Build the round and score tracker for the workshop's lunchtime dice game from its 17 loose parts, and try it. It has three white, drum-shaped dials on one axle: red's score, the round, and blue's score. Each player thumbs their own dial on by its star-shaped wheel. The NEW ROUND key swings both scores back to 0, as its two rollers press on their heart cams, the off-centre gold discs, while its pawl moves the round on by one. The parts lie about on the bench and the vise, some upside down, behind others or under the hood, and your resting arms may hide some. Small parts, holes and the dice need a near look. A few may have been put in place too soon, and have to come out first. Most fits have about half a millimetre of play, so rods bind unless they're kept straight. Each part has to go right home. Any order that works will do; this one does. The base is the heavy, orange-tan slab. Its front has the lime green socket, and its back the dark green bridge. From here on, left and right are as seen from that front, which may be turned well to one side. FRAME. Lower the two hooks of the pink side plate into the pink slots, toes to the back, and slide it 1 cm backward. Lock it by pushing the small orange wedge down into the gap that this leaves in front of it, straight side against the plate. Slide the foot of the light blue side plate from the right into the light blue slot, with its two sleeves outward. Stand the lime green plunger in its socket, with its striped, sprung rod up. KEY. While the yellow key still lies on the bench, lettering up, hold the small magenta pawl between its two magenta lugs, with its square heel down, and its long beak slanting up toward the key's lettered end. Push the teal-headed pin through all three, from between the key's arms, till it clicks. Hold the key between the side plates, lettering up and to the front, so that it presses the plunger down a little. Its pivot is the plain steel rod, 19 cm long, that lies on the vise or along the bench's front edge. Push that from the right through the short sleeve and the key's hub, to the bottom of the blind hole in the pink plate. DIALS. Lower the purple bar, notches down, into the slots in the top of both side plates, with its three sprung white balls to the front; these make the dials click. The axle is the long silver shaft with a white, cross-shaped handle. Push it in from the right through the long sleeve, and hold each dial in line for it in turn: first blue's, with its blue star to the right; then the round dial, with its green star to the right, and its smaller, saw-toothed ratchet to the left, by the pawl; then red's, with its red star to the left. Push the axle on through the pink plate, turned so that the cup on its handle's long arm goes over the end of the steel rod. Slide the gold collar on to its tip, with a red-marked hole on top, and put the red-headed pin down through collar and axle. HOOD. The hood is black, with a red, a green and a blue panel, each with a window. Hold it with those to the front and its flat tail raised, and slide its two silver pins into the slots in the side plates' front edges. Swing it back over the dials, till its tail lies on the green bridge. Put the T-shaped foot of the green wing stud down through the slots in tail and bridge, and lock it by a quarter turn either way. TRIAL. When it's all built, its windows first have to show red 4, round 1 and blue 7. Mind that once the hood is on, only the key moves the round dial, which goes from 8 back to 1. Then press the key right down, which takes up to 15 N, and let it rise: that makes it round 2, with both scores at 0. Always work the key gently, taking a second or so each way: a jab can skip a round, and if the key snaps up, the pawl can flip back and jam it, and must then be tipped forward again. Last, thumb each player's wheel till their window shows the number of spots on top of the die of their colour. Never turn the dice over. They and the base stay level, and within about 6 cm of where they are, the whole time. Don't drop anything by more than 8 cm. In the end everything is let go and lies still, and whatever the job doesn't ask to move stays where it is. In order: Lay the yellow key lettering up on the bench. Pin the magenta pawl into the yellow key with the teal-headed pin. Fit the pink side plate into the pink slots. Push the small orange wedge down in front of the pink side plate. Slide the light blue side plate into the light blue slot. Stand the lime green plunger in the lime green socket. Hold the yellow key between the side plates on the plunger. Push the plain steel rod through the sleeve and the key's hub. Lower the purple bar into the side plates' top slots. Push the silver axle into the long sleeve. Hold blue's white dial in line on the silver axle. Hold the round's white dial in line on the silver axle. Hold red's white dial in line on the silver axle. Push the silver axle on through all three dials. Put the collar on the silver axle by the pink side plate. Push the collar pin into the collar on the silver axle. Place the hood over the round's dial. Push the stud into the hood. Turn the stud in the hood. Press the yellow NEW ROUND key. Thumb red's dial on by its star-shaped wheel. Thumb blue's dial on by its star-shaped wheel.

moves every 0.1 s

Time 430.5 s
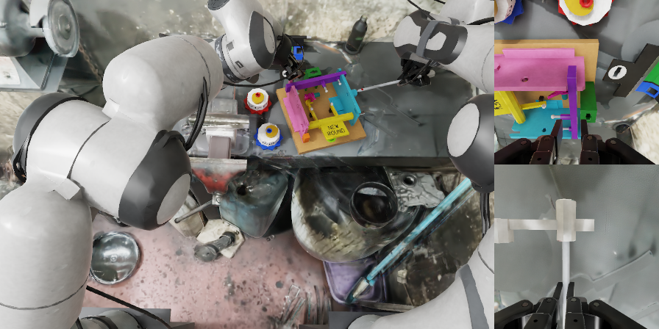C567 R616714406498599511527511404008e591597293 L537699400554583515473500596024e457600290

R498500495
R498500495
R499500495
R499499495
R500497496
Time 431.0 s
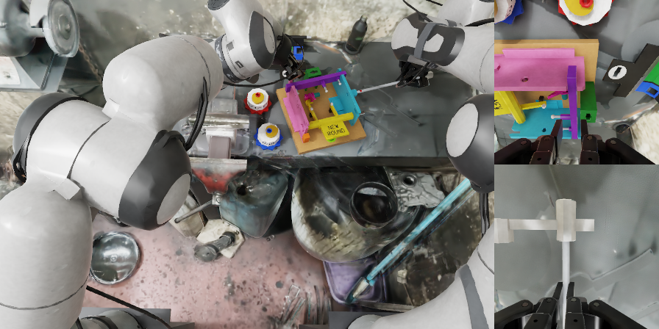C567 R615715405499599511527511404008e591597293 L537699400554583515473500596024e457600290

R501496497
R501496497
R501497498
R500498498
hold
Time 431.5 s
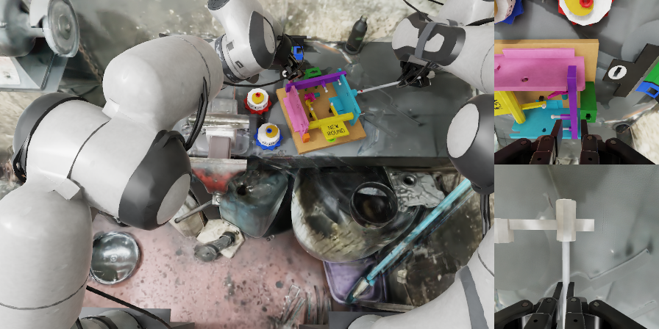C567 R615714404499599511527510404008e590596292 L537699400554583515473500596024e457600290

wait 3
R499501500
R498501500
R496501500
R496500500
R495500499
